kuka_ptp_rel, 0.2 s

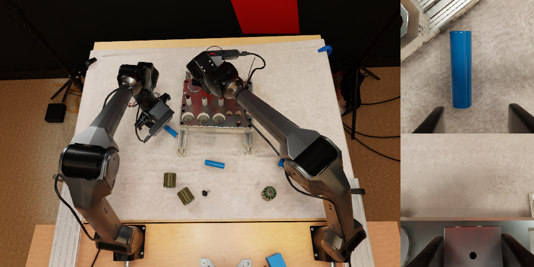R joints 40 125 -113 55 28 27, 488 16 124, 61 -9 -79, -5 -100 8, 39. L joints -9 113 -83 72 6 116, 368 215 59, -11 -10 -99, -78 63 2, 43. Camera -5 25 870, 38 6 -92, 0 -100 -6

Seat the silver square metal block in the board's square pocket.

R: PTP_REL {A1 -0.08, A2 1.21, A3 -1.65, A4 0.58, A5 -0.01, A6 -0.03}
R: GRIP(0.0)
L: GRIP(42.4)
